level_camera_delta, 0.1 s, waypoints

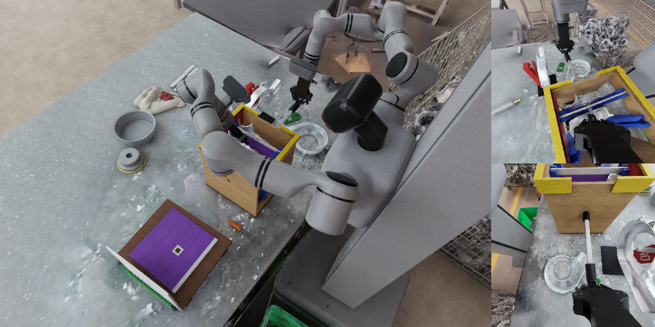R 205 948 913, -14 97 -21, -81 1 59, 5. L -6 867 680, 38 90 20, 56 -5 -83, 4. Camera 1090, 0 83 56, 100 0 0

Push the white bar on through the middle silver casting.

R492500493500500501501 L502504500499500499496
